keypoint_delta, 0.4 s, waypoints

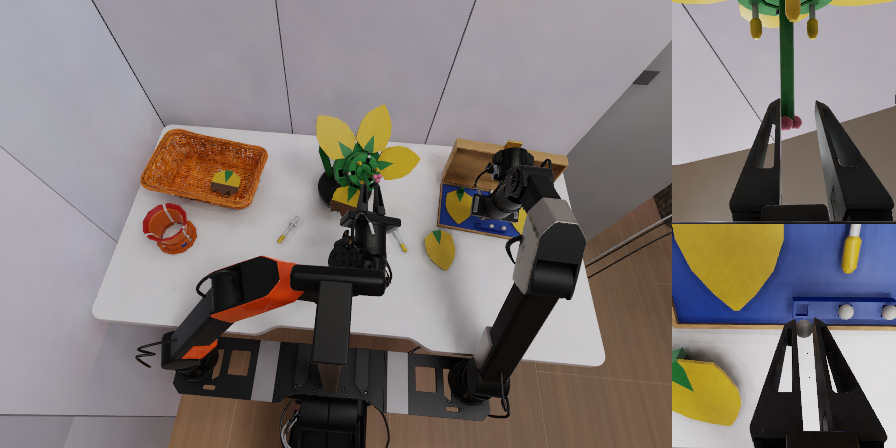R 388 829 455, 5 97 23, 98 -1 -20, 10. L 77 620 405, 4 -12 99, -95 -32 0, 20. Camera 889, 1 89 46, 100 -1 0

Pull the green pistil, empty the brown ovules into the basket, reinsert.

R500500500506500499495500501 L505501497495501501504502501
